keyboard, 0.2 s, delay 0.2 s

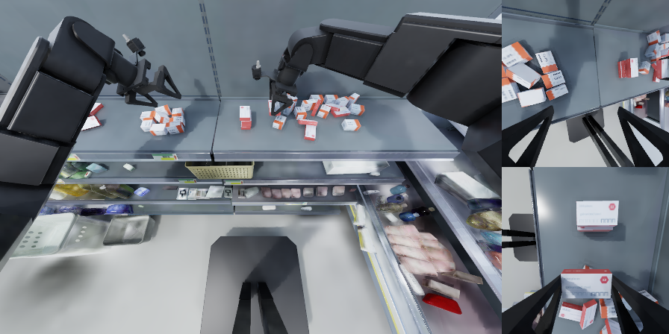R 79 313 434, -28 96 -1, -1 0 100, 67. L -256 258 389, 38 87 32, 92 -36 -13, 99. Base. Camera 409, 0 86 51, 100 0 0

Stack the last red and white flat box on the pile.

R> a34 r2 w5 q1 x5
